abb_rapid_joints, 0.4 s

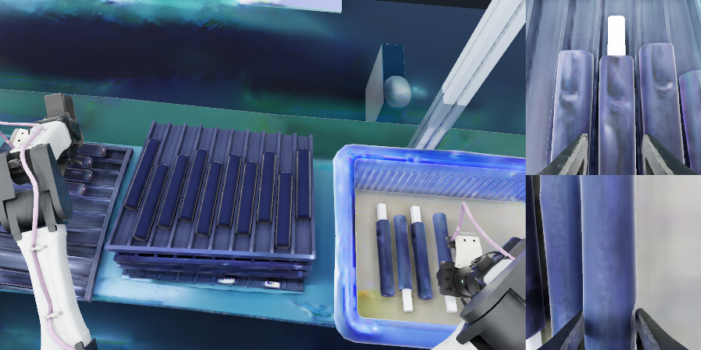R joints -44 119 54 -12 -14 -44, 289 -448 97, 32 3 -95, 3 -100 -2, 31. L joints 22 158 118 -33 -36 -61, 474 526 82, 0 63 -78, 100 -2 -2, 35. Camera 8 -46 1051, 46 3 -89, 10 -100 2
T_ROB_R: MoveAbsJ [-43.8,119.4,54.2,-11.7,-14.0,-43.6], vmax, fine, tool0;
T_ROB_R: g_MoveTo 30.9;
T_ROB_L: MoveAbsJ [21.8,158.0,117.7,-33.1,-35.9,-60.8], vmax, fine, tool0;
T_ROB_L: g_MoveTo 34.7;

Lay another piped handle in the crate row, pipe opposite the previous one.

T_ROB_R: MoveAbsJ [-43.7,122.1,53.6,-8.3,-13.7,-44.2], vmax, fine, tool0;
T_ROB_R: g_MoveTo 0.0;
T_ROB_L: MoveAbsJ [21.9,159.2,117.8,-31.3,-35.5,-60.7], vmax, fine, tool0;
T_ROB_L: g_MoveTo 34.9;
